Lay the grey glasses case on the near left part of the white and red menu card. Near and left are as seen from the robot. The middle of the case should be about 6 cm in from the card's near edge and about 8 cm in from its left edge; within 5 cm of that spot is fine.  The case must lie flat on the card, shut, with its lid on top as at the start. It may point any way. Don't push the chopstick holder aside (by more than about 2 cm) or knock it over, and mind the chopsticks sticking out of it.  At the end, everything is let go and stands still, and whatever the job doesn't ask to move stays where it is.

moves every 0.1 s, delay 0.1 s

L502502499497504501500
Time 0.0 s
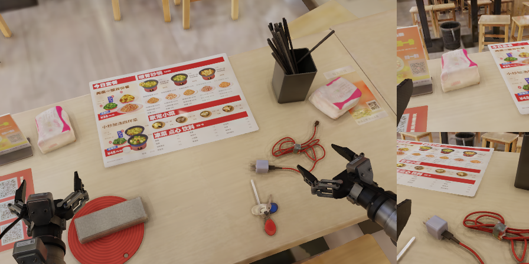C557 R563703369448530580584502554101e621707224 L423696354480526595598502520100e414711200

L505503498495509503500
L504502497493512505500e460455492
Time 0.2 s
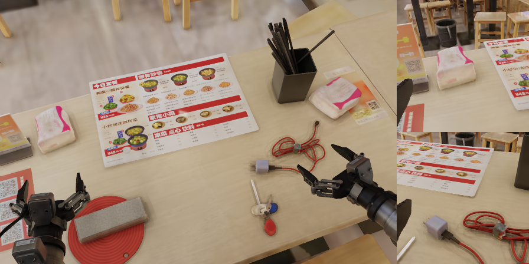C557 R563703369448530580584502554100e621707224 L424696353484528595599503516100e412708200

L504505496491514505500e454443493
L505504496491516507500
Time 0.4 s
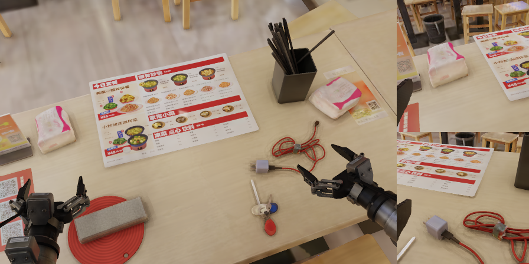C557 R563703369448530580584502554100e621707224 L426697353493533594600506506100e405700198

L505505496491516506500
L504504496490515506500e471446503
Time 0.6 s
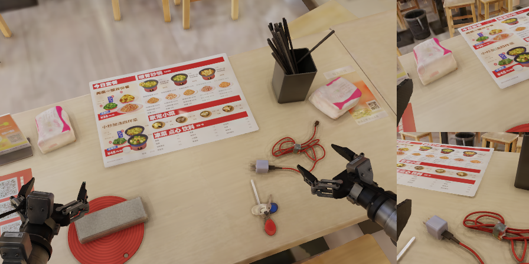C557 R563703369448530580584502554100e621707224 L428699352503539592599510493100e397689197

L503504497490515506500e473445507
L504505497491516506500
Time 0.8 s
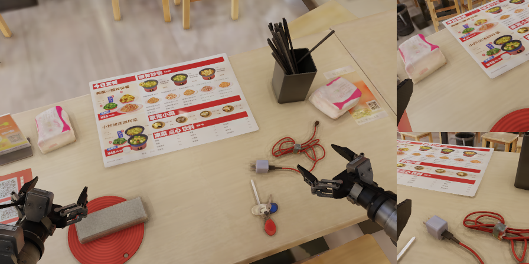C557 R563703369448530580584502554100e621707224 L430699351511546588597513481100e392680198

L504507497490515505500
L503506497490515506500e490482517
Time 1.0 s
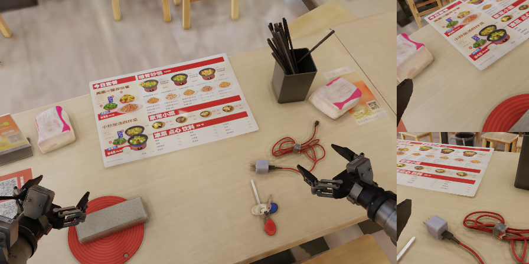C557 R563703369448530580584502554100e621707224 L432701350520552583594515468100e389673200

L504503498491516506500e490484520
L503504497491515506500
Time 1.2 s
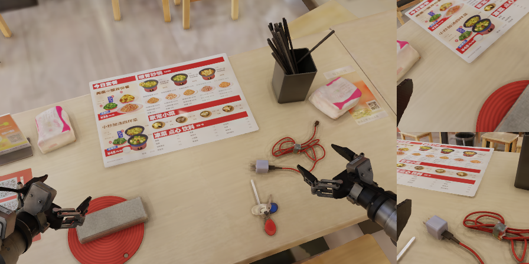C557 R563703369448530580584502554100e621707224 L433702349527559576588516456100e387670204

L505504498491515505500
L507504498491516505500
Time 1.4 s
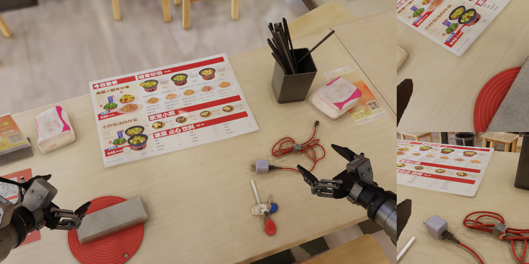C557 R563703369448530580584502554100e621707224 L435703347533565568582516445100e385668208

L505504498491515505500
L505504499491515505500
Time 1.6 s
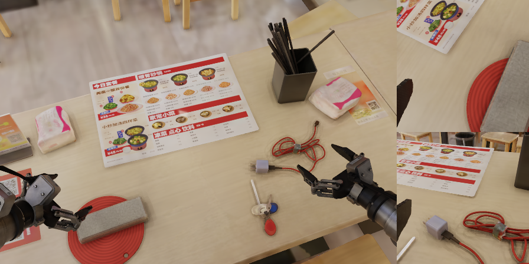C557 R563703369448530580584502554100e621707224 L436704346538570560574515435100e384665214

L505505498490516506500
L506504499490516505500
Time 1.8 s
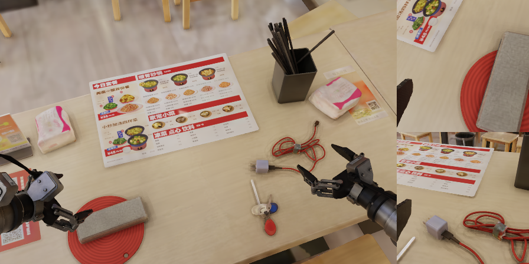C557 R563703369448530580584502554100e621707224 L438705345542576550566513426100e383663220

L506502499492514504500
L503502501495509503500e499487521
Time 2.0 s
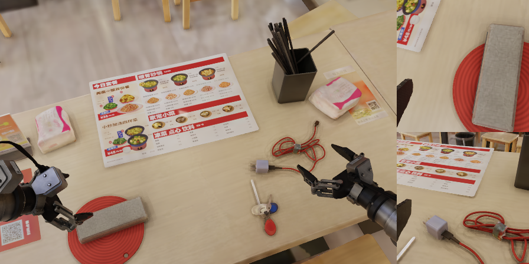C557 R563703369448530580584502554100e621707224 L439706345544581539556509418100e383662228

L503502500495508503500e499484519
L503504497494510504500
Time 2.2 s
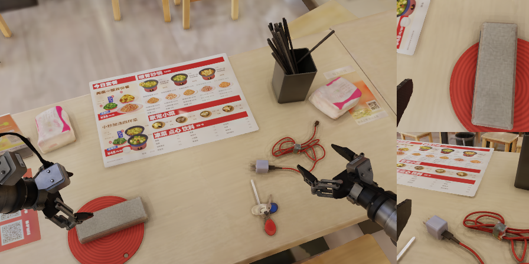C557 R563703369448530580584502554100e621707224 L440707344545583534551507414100e383660232

L504503499494509503500
L503503499494509503500
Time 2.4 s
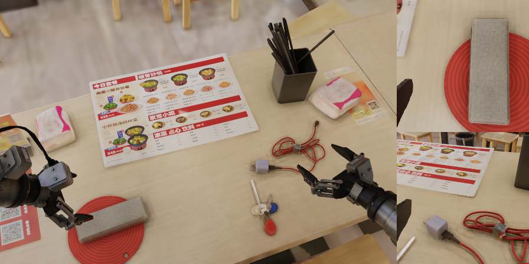C557 R563703369448530580584502554100e621707224 L441707344545585527544505410100e383658237

L504503499494510503500e502481522
L503502500497506502500e501483513
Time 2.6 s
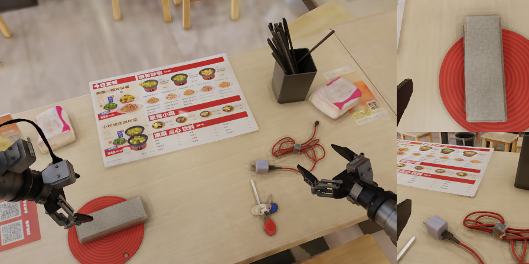C557 R563703369448530580584502554100e621707224 L442708343545587520538502407100e384656241

L498501500
L498501500
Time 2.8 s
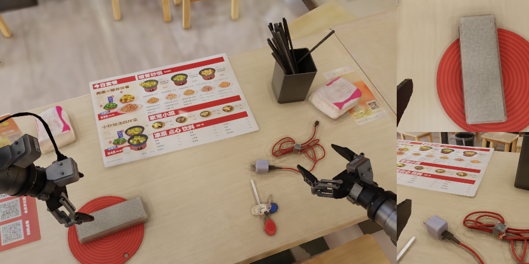C557 R563703369448530580584502554100e621707224 L443708343545588517534501406100e384653244

hold
hold
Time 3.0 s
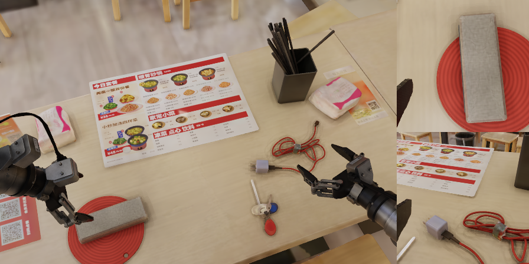C557 R563703369448530580584502554100e621707224 L442708343545588517534501406100e384653244

L503512499
L506523497
L510534492
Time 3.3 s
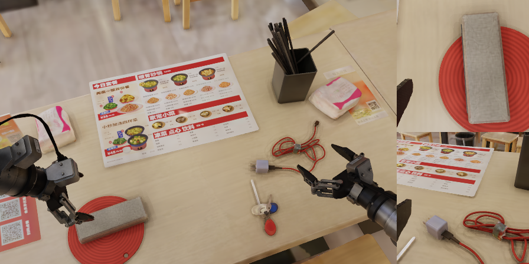C557 R563703369448530580584502554100e621707224 L443710344544588518535502406100e384654243

L511537492e499503495
L509529493e499498497
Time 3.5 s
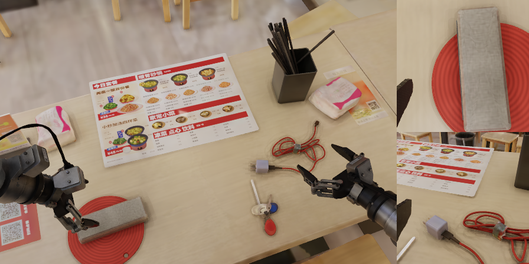C557 R563703369448530580584502554100e621707224 L445717343544588518535502406100e384656243

L506526495
L505522499
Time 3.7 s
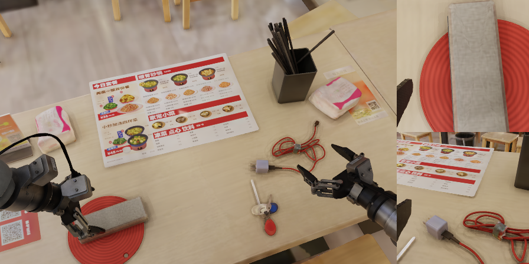C557 R563703369448530580584502554100e621707224 L446723342544588518535501406100e384656242

L507523497
L507519498
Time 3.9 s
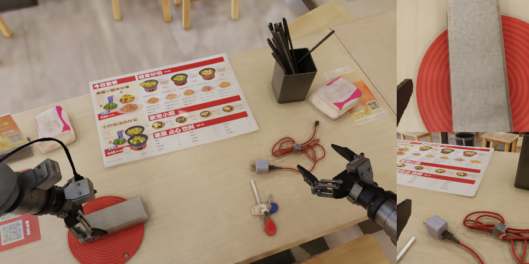C557 R563703369448530580584502554100e621707224 L447727342544588518535501406100e384657242

L505511498
L503509499
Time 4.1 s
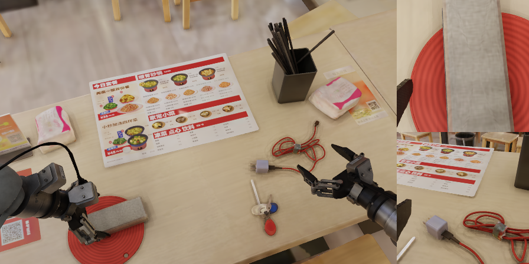C557 R563703369448530580584502554100e621707224 L448730342544588517535501406100e384658243

L503510500e500496502
L503511500e500496503
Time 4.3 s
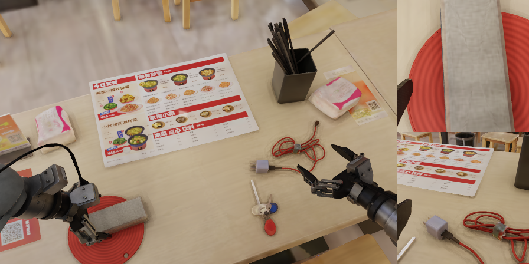C557 R563703369448530580584502554100e621707224 L448731342545588518535501406100e384658243

L502509500
L502507501
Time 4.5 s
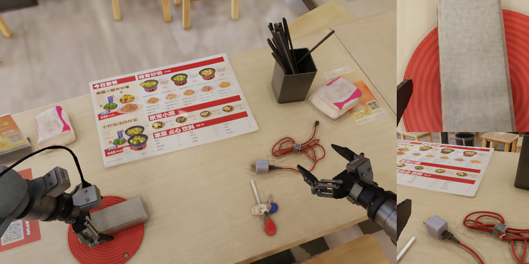C557 R563703369448530580584502554100e621707224 L449733342544588517535501406100e384657243

L503508500
L503509500
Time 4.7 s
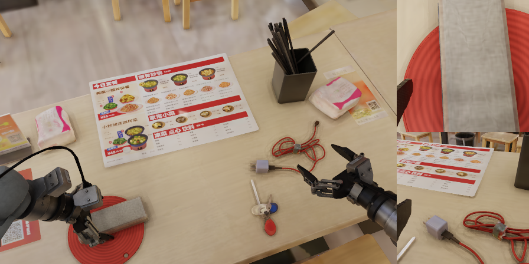C557 R563703369448530580584502554100e621707224 L449734342544588518535501406100e385657244

L502506500
L501503499
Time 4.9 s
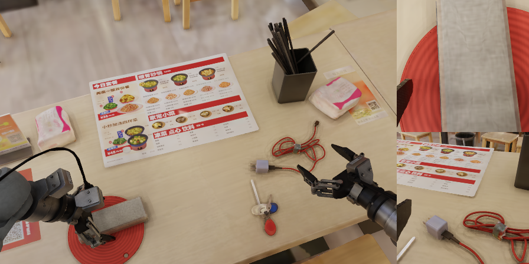C557 R563703369448530580584502554100e621707224 L449736342544588517535501406100e385658244

hold
hold
